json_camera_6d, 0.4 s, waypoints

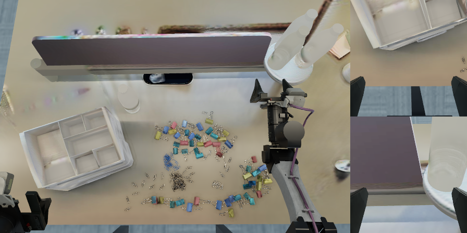R 312 -112 807, 0 -99 13, 100 0 1, 86. L -358 207 608, 0 -45 89, 100 0 0, 87. Camera 1002, 1 -24 -97
{"right": {"position": [0.312, -0.112, 0.807], "rotation": [0.013, -0.130, -0.991, 1.000, 0.001, 0.013], "gripper": 0.086}, "left": {"position": [-0.358, 0.207, 0.608], "rotation": [0.001, -0.892, -0.451, 1.000, 0.001, 0.001], "gripper": 0.087}}

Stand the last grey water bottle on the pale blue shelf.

{"right": {"position": [0.160, -0.098, 0.852], "rotation": [0.035, -0.155, -0.987, 0.970, -0.233, 0.071], "gripper": 0.086}, "left": {"position": [-0.358, 0.207, 0.608], "rotation": [0.002, -0.892, -0.452, 1.000, 0.002, 0.000], "gripper": 0.087}}
